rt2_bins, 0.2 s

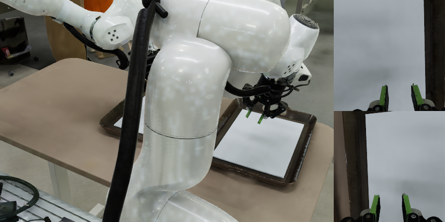R 585 -369 85, 13 29 -95, 7 -96 -29, 32. L 538 -71 84, 12 -29 -95, 6 -95 30, 33. Camera -410 -641 704, 74 43 -52, 51 -86 0

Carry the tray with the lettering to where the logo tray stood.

0 131 106 128 128 127 126 155 124 107 128 128 126 128 155
